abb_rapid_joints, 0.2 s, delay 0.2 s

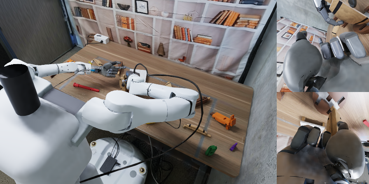R joints 15 -49 -103 -126 9 -46 -6, 501 38 112, -1 26 -97, -100 -7 -1, 33, tips -61 -143 232, -61 -190 232, -28 -136 138, -7 -141 132, 7 -152 120. L joints 31 56 48 -87 -89 15 -18, 578 107 183, 5 -90 42, 40 -37 -84, 47, tips -69 139 222, -69 197 222, -32 148 126, -15 158 120, 5 162 111. Camera -231 -439 965, 60 31 -73, 46 -89 0
T_ROB_R: MoveAbsJ [15.0,-48.8,-102.6,-126.2,9.5,-45.8,-6.5], vmax, fine, tool0;
T_ROB_R: g_MoveTo 33.4;
T_ROB_R: Set_thumb [-61.4,-142.9,231.9];
T_ROB_R: Set_index [-61.2,-190.0,231.8];
T_ROB_R: Set_middle [-28.2,-136.2,137.6];
T_ROB_R: Set_ring [-6.8,-141.0,132.5];
T_ROB_R: Set_little [6.9,-152.1,120.4];
T_ROB_L: MoveAbsJ [31.3,55.6,48.1,-87.3,-88.9,15.2,-18.2], vmax, fine, tool0;
T_ROB_L: g_MoveTo 47.1;
T_ROB_L: Set_thumb [-69.2,138.5,221.9];
T_ROB_L: Set_index [-69.3,196.8,222.0];
T_ROB_L: Set_middle [-31.8,148.4,125.6];
T_ROB_L: Set_ring [-15.2,157.6,120.2];
T_ROB_L: Set_little [4.6,161.8,111.0];

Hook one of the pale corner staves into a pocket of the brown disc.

T_ROB_R: MoveAbsJ [12.8,-49.1,-103.6,-124.4,8.4,-43.7,-8.7], vmax, fine, tool0;
T_ROB_R: g_MoveTo 0.0;
T_ROB_R: Set_thumb [-61.4,-142.4,231.9];
T_ROB_R: Set_index [-61.1,-189.6,231.8];
T_ROB_L: g_MoveTo 49.9;
T_ROB_L: Set_thumb [-68.9,139.0,221.9];
T_ROB_L: Set_index [-69.0,196.1,221.9];
